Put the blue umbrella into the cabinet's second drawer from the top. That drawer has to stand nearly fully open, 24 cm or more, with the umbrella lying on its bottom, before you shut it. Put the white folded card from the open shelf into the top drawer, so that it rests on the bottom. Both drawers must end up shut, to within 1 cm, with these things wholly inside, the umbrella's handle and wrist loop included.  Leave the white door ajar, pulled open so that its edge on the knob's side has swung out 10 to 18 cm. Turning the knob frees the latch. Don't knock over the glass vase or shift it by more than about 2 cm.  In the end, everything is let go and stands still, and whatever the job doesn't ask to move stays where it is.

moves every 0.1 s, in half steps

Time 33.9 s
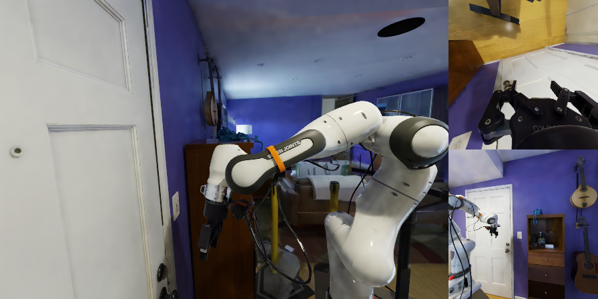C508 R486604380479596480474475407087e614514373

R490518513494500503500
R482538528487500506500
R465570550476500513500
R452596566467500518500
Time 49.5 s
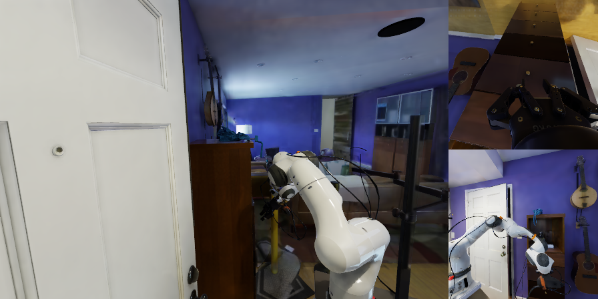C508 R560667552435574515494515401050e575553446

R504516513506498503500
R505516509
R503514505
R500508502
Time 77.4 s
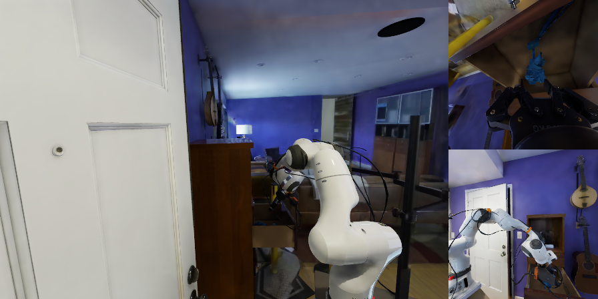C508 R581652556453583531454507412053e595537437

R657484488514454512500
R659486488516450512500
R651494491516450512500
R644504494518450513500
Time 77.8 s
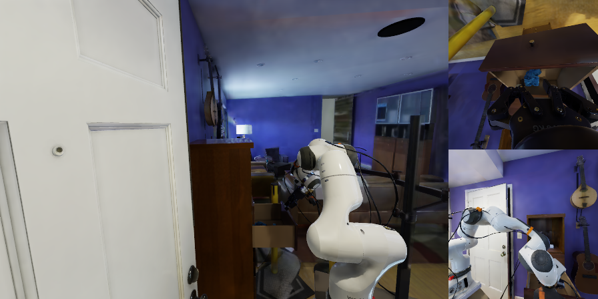C508 R606650553442578524474510404051e608541439

R623542501516452512500
R604578505515456510500
R543604512511468508500
R486616516509478505500
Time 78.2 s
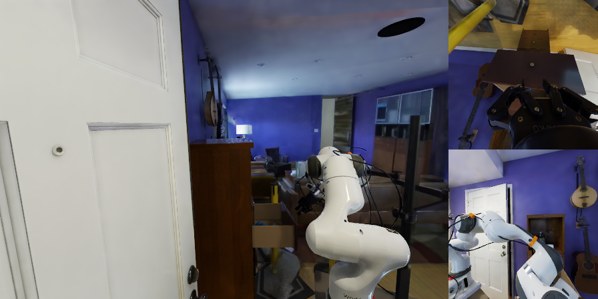C508 R622661551436575517490514402051e618552445

R435584519507484505500
R408542523507490505500
R395506528508496503500
R387484527510498501500
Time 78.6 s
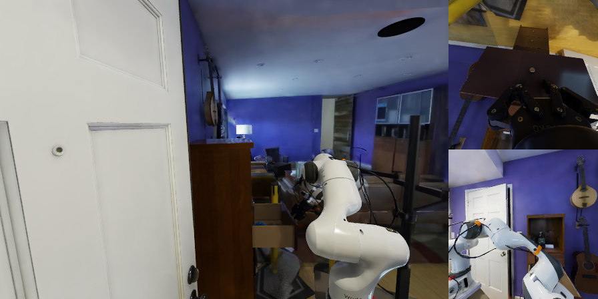C508 R611672552435575513496514401051e616559449

R374480521508502503500
R347478511505502507500
R332476505503504506500
R324476502503504506500
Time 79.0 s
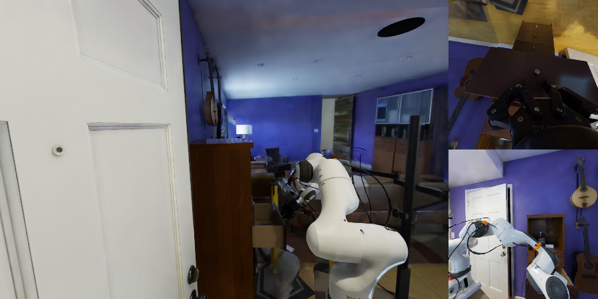C508 R592672556436575514497516401051e609557450

R325474498503504506500
R327474496503504506500
R339474496503504506500
R349474495501504506500
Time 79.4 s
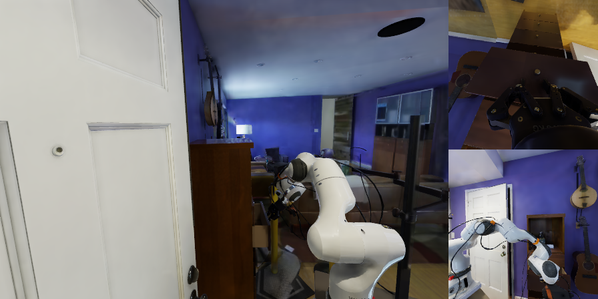C508 R569672557436575515497517401051e600556450

R376474493501504506500
R400474492501504506500
R421474491501504508500
R430476492501504508500
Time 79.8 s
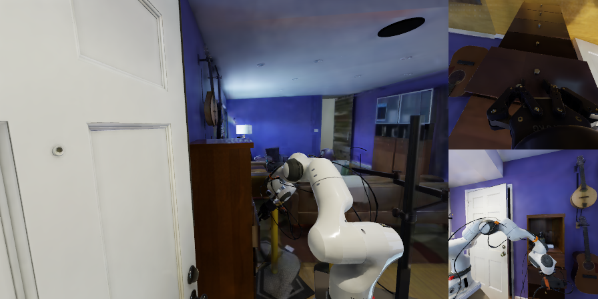C508 R554672558436575514497517401051e594556450

R432476493501504506500
R430478494501504506500
R440478494501504506500
R454480494501504506500
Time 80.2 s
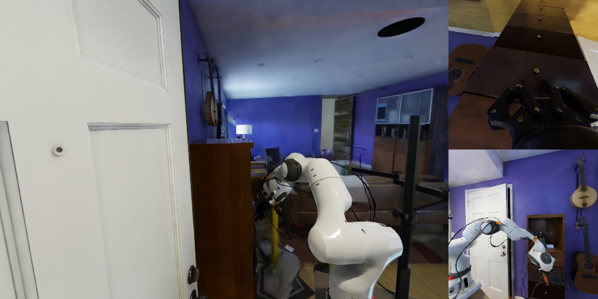C508 R548672558436575515497517401051e591556450

R471480494501504506500
R480480495501504506500
R505470493501504506500
R529460492501504506500
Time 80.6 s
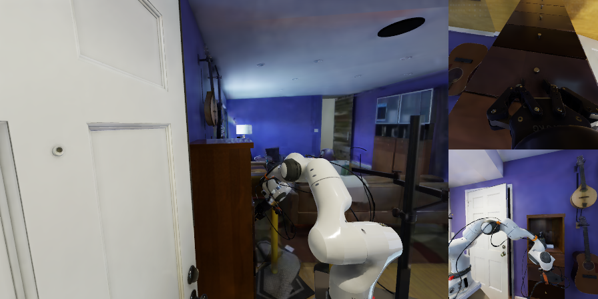C508 R547671558435575515496517401051e591555450

R554434489501502506500
R577412485
R567386481
R552368477
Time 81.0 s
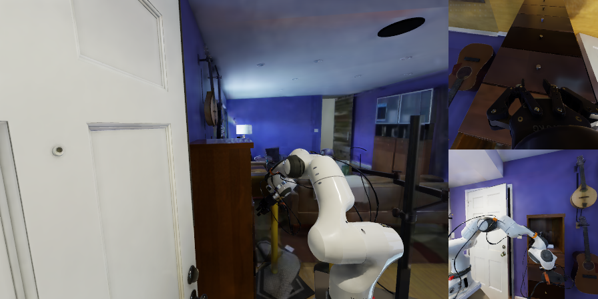C508 R556660560434573518494518402051e595550447

R528360472
R512360469
R507404467
R507446467
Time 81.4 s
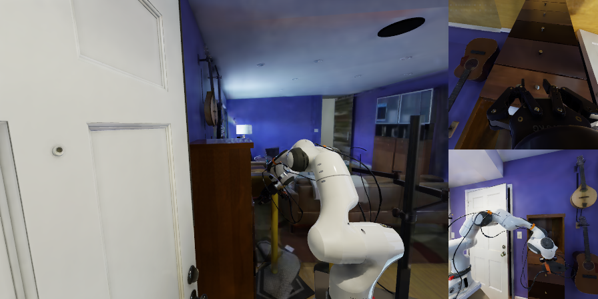C508 R557641560433572518494519402051e596542441

R508486469
R510506471494498497500
R510508475
R509504479
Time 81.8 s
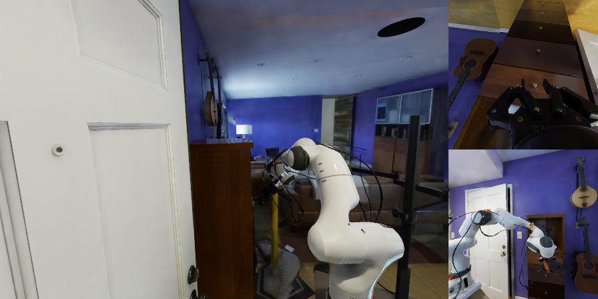C508 R558641558433572517494518402051e596540440

R506498485
R503492490
R501490494
R499494496
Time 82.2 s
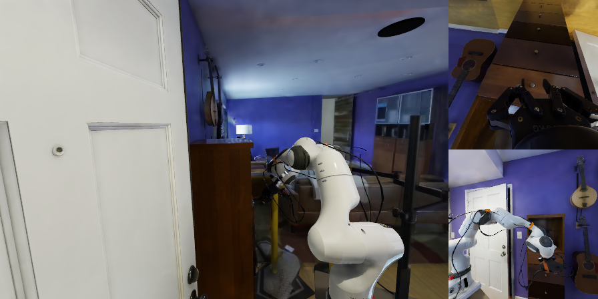C508 R558640556434573516495517402051e596539439

hold
hold
hold
R502502502
